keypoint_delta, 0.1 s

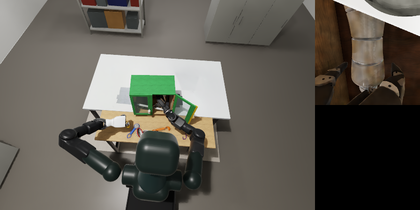R 68 1097 719, 13 0 99, -99 -2 13, 81, tips 23 47 203, 20 144 199, 3 69 135, -20 76 137, -43 84 138. L -223 1168 490, 35 86 37, 94 -31 -16, 31, tips 6 86 185, 10 139 181, 20 97 133, 42 104 129, 65 111 125. Camera 1277, 2 87 49, 100 -2 0

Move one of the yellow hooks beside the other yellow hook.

R498503488506500499493503499i500500500 L514485504487503501547487490i500500500
